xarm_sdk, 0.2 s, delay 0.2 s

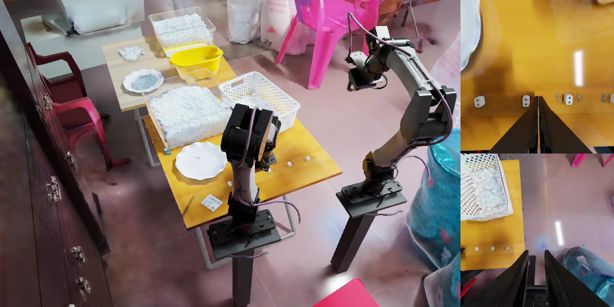R 274 -268 259, 48 2 -87, 3 -100 -1, 23. L 216 103 31, 31 1 -95, 6 -100 1, 1. Camera -559 448 991, 66 -21 -72, -31 -95 -1
right.set_servo_cartesian([274.5, -267.9, 259.1, -179.5, -29.0, 1.5])
right.set_gripper_position(219)
left.set_servo_cartesian([216.0, 102.6, 31.4, 179.5, -18.0, 3.6])
left.set_gripper_position(7)

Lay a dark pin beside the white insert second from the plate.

right.set_servo_cartesian([274.5, -267.8, 259.0, -179.5, -29.0, 1.5])
left.set_servo_cartesian([211.0, 107.2, 15.0, 180.4, -17.0, 3.7])
left.set_gripper_position(0)
